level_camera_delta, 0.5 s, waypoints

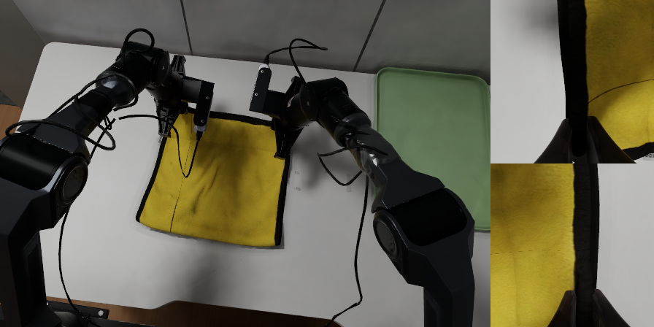R 66 792 380, -26 94 24, 23 -18 96, 10. L -133 789 418, 12 98 16, -16 17 -97, 9. Camera 867, 0 94 35, 100 0 0

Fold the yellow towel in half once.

R491439460509496497490 L489439462510503499491
